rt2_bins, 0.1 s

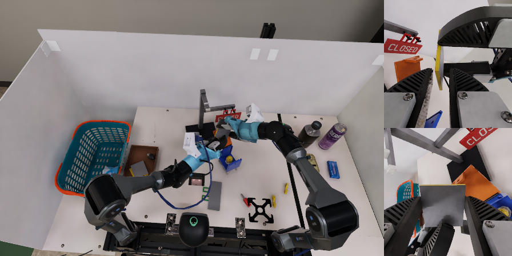R 357 -68 232, 47 57 -67, -7 -74 -67, 61. L 327 -50 214, 73 -68 -8, -46 -58 67, 22. Camera -142 44 952, 57 2 -82, 6 -100 1

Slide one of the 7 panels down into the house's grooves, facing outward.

0 128 128 128 128 128 128 201 128 128 128 128 128 128 207
